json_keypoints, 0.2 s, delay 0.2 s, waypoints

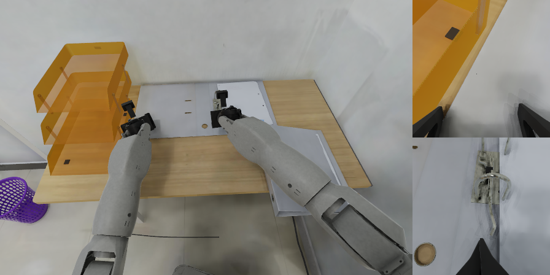R 707 179 44, 63 30 -72, 43 -91 0, 0. L 593 510 18, 56 47 -68, 69 -72 7, 75. Base. Head 16 55. Camera 139 73 693, 56 17 -81, 27 -96 -1
{"right": {"points": [632.2, 143.3, 130.9, 703.0, 187.9, 44.3, 711.5, 169.8, 44.2]}, "left": {"points": [525.7, 453.6, 99.5, 626.0, 475.8, 21.2, 560.2, 544.6, 14.7]}, "base": [0.0, 0.0, 0.000], "head": [0.274, 0.954]}

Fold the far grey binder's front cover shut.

{"right": {"points": [638.9, 133.2, 130.0, 710.6, 178.2, 44.3, 719.0, 160.1, 44.2]}, "left": {"points": [524.1, 454.7, 92.1, 624.7, 476.8, 14.0, 558.3, 546.5, 7.7]}, "base": [0.0, 0.0, 0.001]}
